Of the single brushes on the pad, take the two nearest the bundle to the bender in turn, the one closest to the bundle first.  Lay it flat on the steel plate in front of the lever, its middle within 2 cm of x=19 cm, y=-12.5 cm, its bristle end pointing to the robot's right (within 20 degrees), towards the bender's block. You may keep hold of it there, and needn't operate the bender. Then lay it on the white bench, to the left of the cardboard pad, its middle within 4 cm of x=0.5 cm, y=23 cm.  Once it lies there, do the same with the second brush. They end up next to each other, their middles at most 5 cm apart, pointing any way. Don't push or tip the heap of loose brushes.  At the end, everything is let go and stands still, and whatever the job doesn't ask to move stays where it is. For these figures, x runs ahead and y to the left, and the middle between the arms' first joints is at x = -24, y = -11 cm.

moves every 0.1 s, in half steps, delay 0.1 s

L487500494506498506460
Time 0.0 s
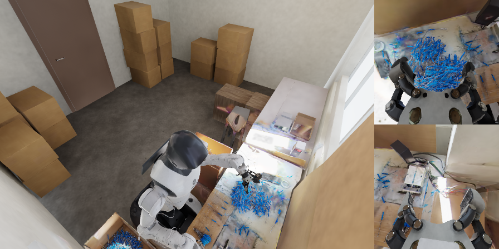C544 R546839295574557463455500411121e436834351 L629837418551559437424498436120e529828484

L475498488515498514460
L452492470527496522460
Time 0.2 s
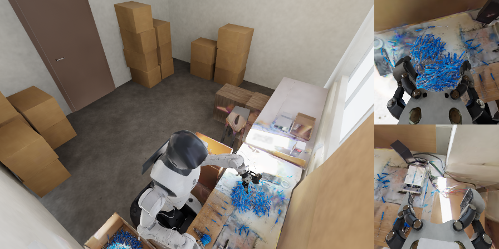C544 R546839295574557463455500411121e436834351 L627838418549563440425497434099e530828484

L436488463533494529460
L422482451537496534460e659402593
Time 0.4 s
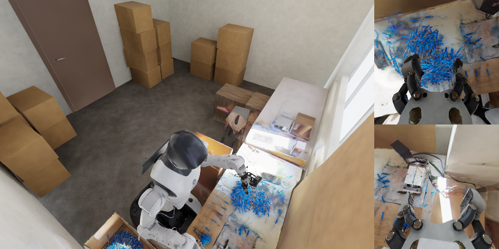C544 R546839295574557463455500411121e436834351 L622838415544575450427497432071e535827483

L418484452543496538460e735304634
L411498469557496544474e753240582
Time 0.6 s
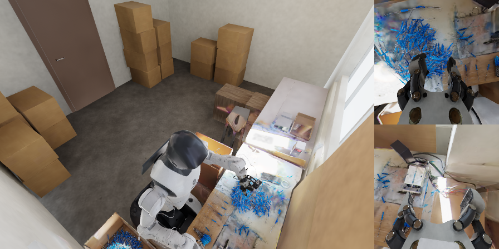C544 R546839295574557463455500411121e436834351 L614835408534583455428493431041e548819488

L408506485565490547487e721228489
L408504492570484550500e678240421
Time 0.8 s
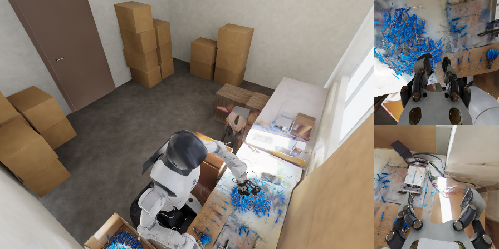C544 R546839295574557463455500411121e436834351 L605835402523591465426492433024e567803494

L406498497576480554500e645238374
L397506496577478552500e608276346
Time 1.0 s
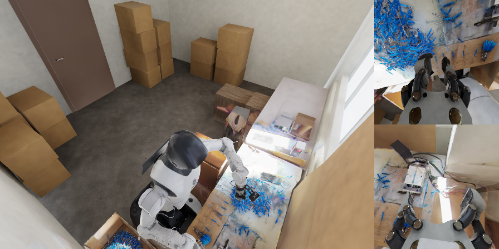C544 R546839295574557463455500411121e436834351 L596836397510596475426490434022e579789489

L394512488577476545500e574314324
L395528477562482527500e544376332
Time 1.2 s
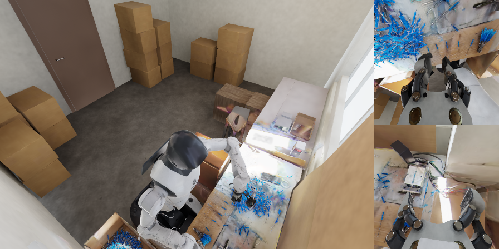C544 R546839295574557463455500411121e436834351 L585838394494599490429489431022e587777478

L403544464544490510500e515436355
L413562458513504495500
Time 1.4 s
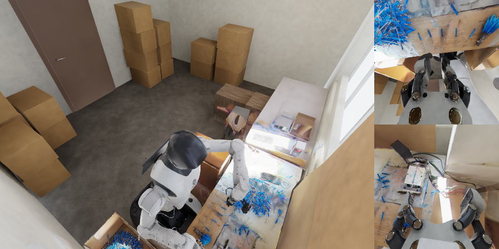C544 R546839295574557463455500411121e436834351 L573841391485598509434497425022e591767463

L410572455495508491500
L413578458494508483500e476430388
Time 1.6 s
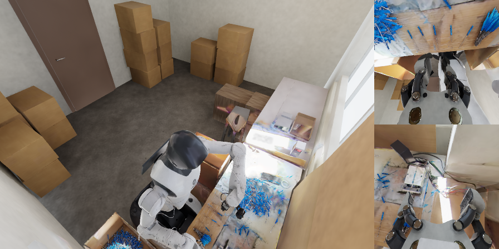C544 R546839295574557463455500411121e436834351 L564847386484598510433497426022e590762453

L408586460494510483500e465466381
L408584462492512484500e460502391
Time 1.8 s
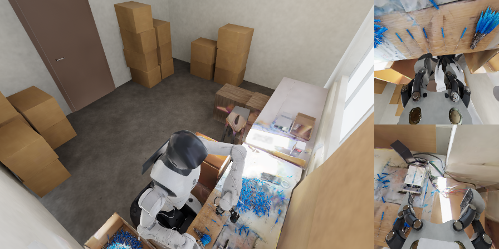C544 R546839295574557463455500411121e436834351 L555854381489599508431498427022e588757442

L411578463492512488500
L424564469493508492500
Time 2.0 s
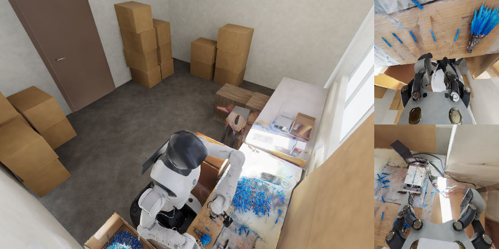C544 R546839295574557463455500411121e436834351 L545864375497600503428500431022e583759430

L432556475496506495500e461534437
L453540480496504495500e468516450
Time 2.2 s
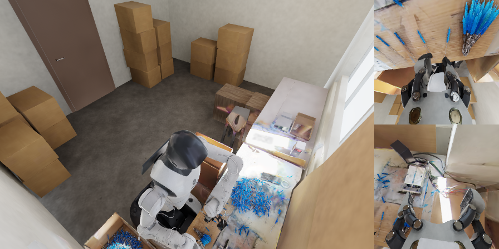C544 R546839295574557463455500411121e436834351 L539868373498600502427500432022e581762426

L468530486497504497500
L485514494
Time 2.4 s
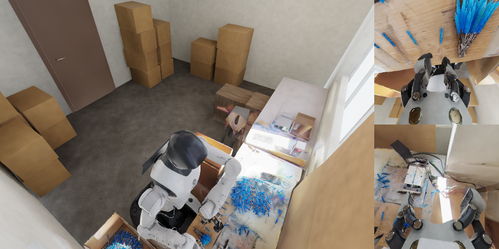C544 R546839295574557463455500411121e436834351 L534873371500600500426500433022e577764421

L493506498
hold
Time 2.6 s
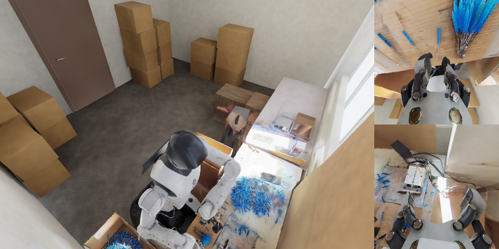C544 R546839295574557463455500411121e436834351 L534873371500600500425500433022e577765420

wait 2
L495522504
L490544508500504500500
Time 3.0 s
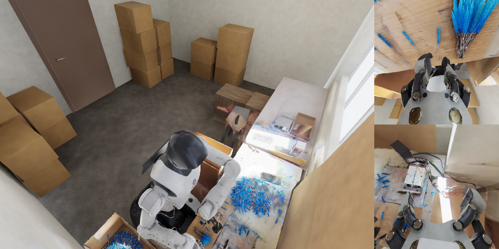C544 R546839295574557463455500411121e436834351 L534874371500600500425500433022e576765420

L489556510e479516476
L492558507e475512471
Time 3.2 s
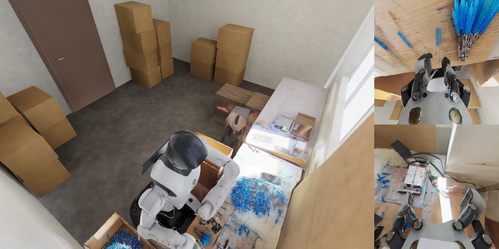C544 R546839295574557463455500411121e436834351 L532879371499600500425499434022e575767418

L501542504
L503528503
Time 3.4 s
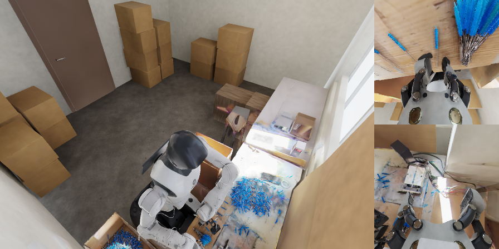C544 R546839295574557463455500411121e436834351 L532885372500600500424500435022e573769416

L500512500e489494487
L500504500e492488488
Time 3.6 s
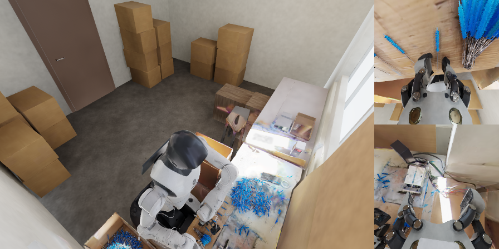C544 R546839295574557463455500411121e436834351 L532886372500600500424500435022e572769415

L500500500
L500500500
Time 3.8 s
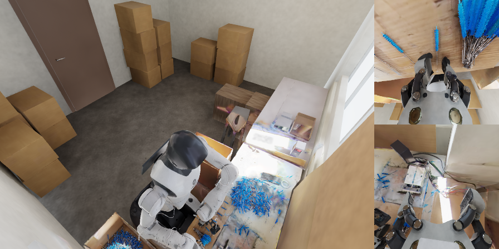C544 R546839295574557463455500411121e436834351 L531886372499600500424500435022e572769415

hold
hold
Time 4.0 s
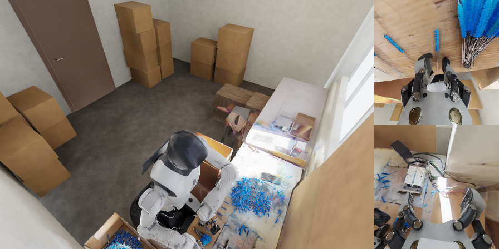C544 R546839295574557463455500411121e436834351 L531886372500600500424500435022e571768414

hold
Le505508507
L500500500501498502494
